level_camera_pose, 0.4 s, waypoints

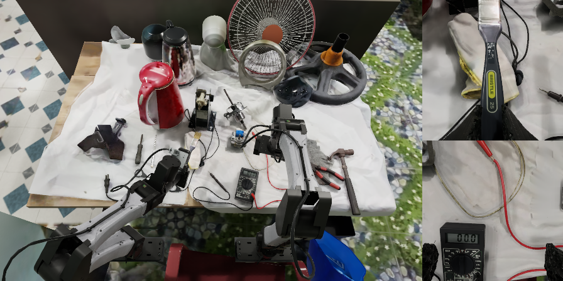R 231 831 411, 1 99 17, 97 3 -23, 84. L -86 864 377, 31 65 69, 92 -2 -40, 17. Camera 968, 2 87 49, 100 -2 0
R558708353501599517597503477084 L479716344531565569592498460017

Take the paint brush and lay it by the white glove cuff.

R595711347484592536595504532084 L461723351502572570600501497000
